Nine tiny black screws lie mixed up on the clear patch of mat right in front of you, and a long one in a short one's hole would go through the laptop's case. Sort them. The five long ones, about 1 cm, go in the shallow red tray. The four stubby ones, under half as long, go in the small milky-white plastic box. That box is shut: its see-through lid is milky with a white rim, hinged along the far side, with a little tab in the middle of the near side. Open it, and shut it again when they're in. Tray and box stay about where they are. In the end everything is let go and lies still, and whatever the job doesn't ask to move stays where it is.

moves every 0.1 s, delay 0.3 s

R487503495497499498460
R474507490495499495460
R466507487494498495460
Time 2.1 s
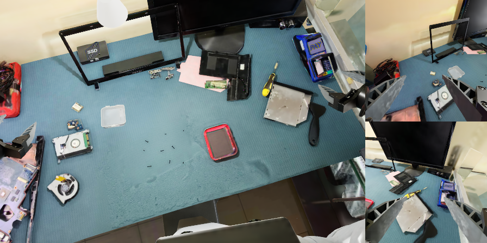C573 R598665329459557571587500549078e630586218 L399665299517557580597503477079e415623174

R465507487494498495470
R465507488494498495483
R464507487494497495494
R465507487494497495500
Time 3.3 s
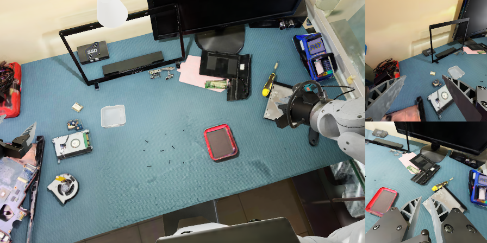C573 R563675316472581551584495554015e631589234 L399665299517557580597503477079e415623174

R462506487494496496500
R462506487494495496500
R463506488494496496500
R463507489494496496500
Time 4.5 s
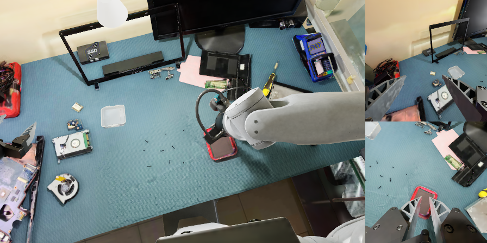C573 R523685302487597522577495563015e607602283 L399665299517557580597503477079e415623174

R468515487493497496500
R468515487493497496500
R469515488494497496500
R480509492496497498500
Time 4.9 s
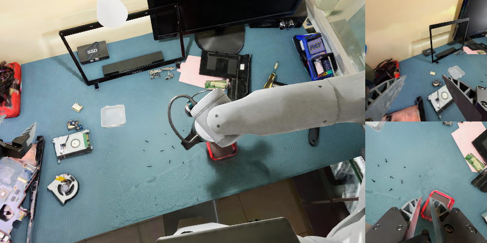C573 R511691297493599513575497566015e592606293 L399665299517557580597503477079e415623174

R484508493498498499500e477499506
R484509493498499498500e476498506
R484508494498499498500
R486506495
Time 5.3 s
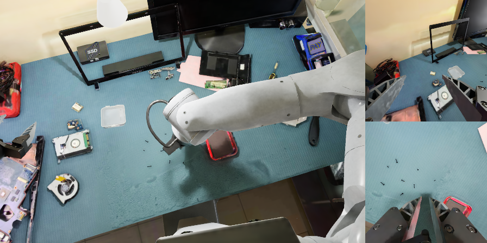C573 R501696293497600505573499568015e578610297 L399665299517557580597503477079e415623174

R490506495498499499500
R492505495
R493504496
R494503496
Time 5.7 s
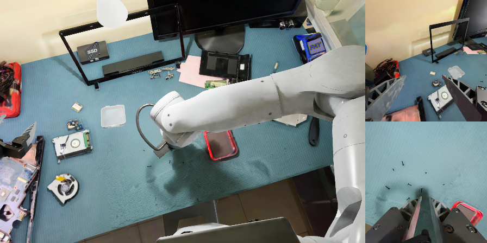C573 R495699291499600502573499569015e571610299 L399665299517557580597503477079e415623174

R495503497e491496502
R496503498499500499500e491495502
R495502500
R495502499
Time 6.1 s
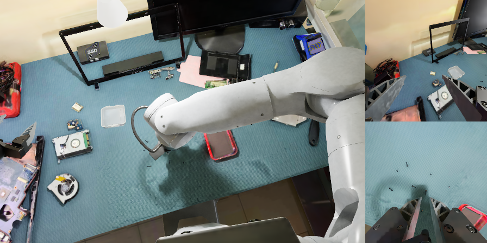C573 R493700290499600501572500569015e568611299 L399665299517557580597503477079e415623174

R498502498
R500502498
R500501499
hold
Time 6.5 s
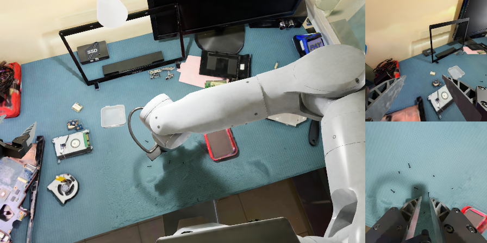C573 R491701290500600501572500569015e565610299 L399665299517557580597503477079e415623174

hold
R501502501
R502504501
R502505501
R503506501
R503506502
R503506502
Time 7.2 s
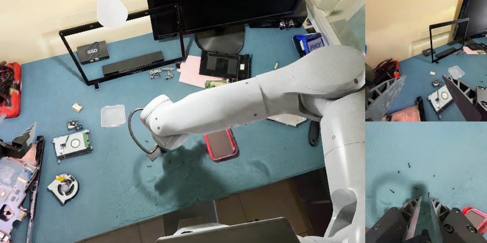C573 R491702290500600501572500569015e565611299 L399665299517557580597503477079e415623174

R503505502
R503505501
R503505501
R503506501
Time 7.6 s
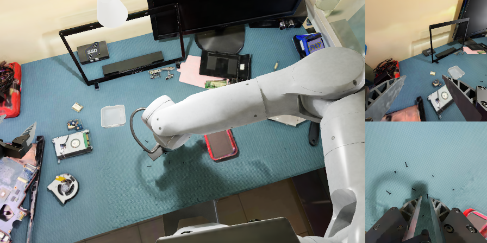C573 R492704290500600501572500569015e565612299 L399665299517557580597503477079e415623174

R503504501
R502503501
R501503501
R501503500
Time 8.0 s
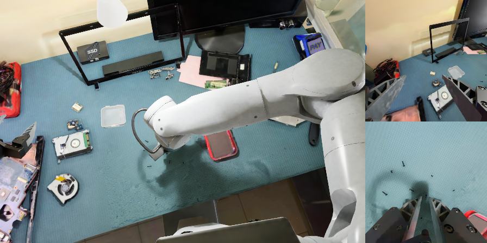C573 R493706291500600501572500569015e566612299 L399665299517557580597503477079e415623174

R501503499
R500504500
R500504500
R500503499
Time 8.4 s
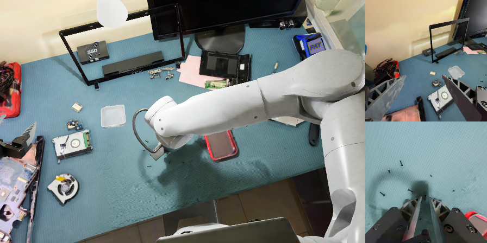C573 R493707291500600501572500569015e566613298 L399665299517557580597503477079e415623174

R500500500
hold
R500499500
hold
R500501500
R500502500
R500501500500500500495
R500501500499500500495
R500501501500500500493
R501501501500500500494
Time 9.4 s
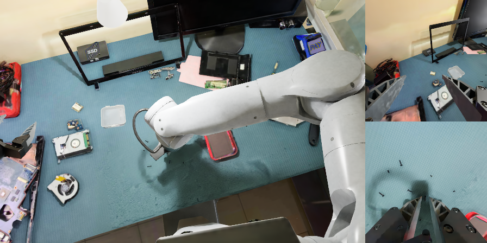C573 R493707291500600501572500569014e566613298 L399665299517557580597503477079e415623174

R501501501500500500495
hold
hold
hold
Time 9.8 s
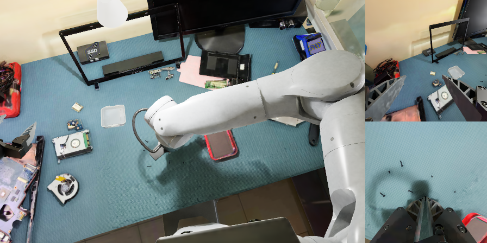C573 R493707291500600500572500569003e566613298 L399665299517557580597503477079e415623174

R501489500500500500504
R501477500
R499482502
R499494503
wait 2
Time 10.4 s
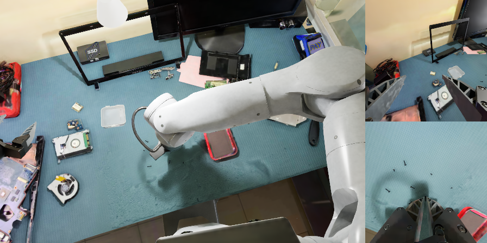C573 R493702291500600500572500569003e567611299 L399665299517557580597503477079e415623174

R512498503
R524497506
R530497508
R530496508
R530496508
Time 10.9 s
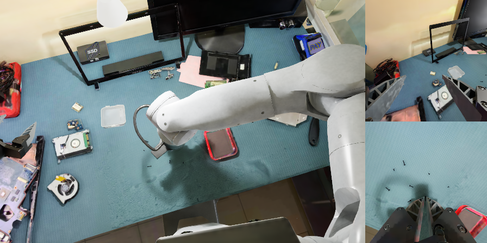C573 R496701291499600500572501570003e570609299 L399665299517557580597503477079e415623174

R530497508
R531497507
R531497507
R518498505
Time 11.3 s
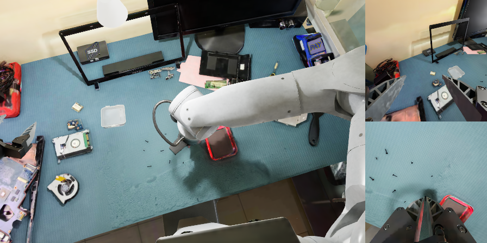C573 R507700294499600500572500570003e581606297 L399665299517557580597503477079e415623174

R514504504
R514508503
R517510502
R513509501e506497498
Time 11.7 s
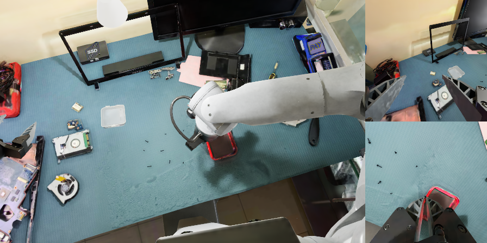C573 R517699296499600500572500570003e590604294 L399665299517557580597503477079e415623174

R511507501e504496499
R509504504
R507504503
R506503501
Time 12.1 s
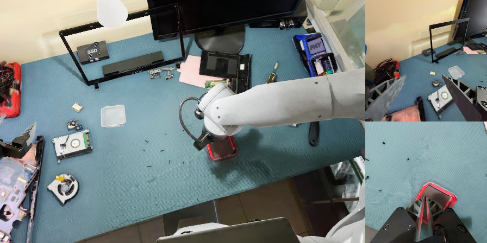C573 R522703297499600500572501570003e593604292 L399665299517557580597503477079e415623174

R505503500
R505503500
R505504500
R505504501e499496501
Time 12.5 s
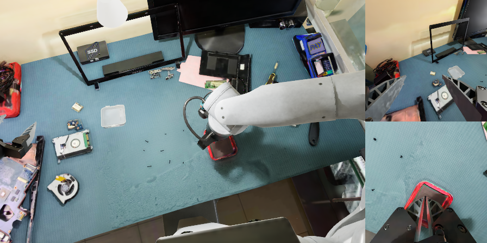C573 R525704298499600500572500569003e595604292 L399665299517557580597503477079e415623174

R503502500e498495502
R500499502
hold
hold
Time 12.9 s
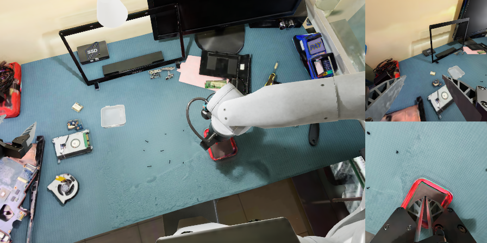C573 R526706298500600500572501569003e596603291 L399665299517557580597503477079e415623174

hold
R499499500500500500514
R500499500500500500509
R491489499500500500508
